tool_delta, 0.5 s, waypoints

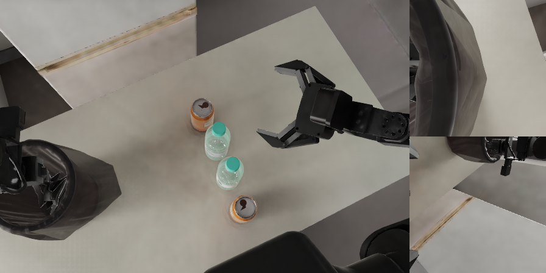R 102 599 234, -79 47 39, 26 -33 91, 100. L -386 879 142, 1 100 0, 99 -1 12, 11. Camera 1050, 0 96 27, 100 0 0

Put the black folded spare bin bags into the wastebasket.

R500500500500500500499 L500500515500500500489
